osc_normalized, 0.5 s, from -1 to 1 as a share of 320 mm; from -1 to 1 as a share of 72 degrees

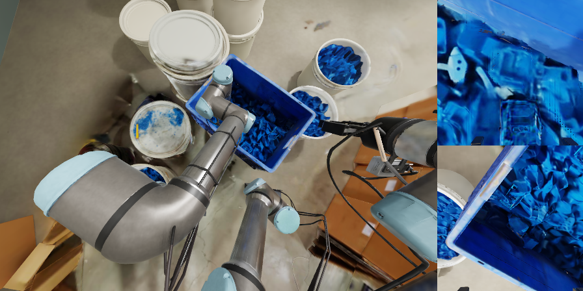R 379 -289 927, 47 1 -88, 1 100 2, 87. L 539 62 594, -8 -2 -100, 21 98 -4, 66. Camera 248 74 1308, 13 1 -99, 2 -100 -1

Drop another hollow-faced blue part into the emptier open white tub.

[0.000, 0.000, 0.000, 0.000, 0.000, 0.000, -0.99, -0.005, -0.003, -0.046, 0.002, -0.004, 0.002, -0.51]
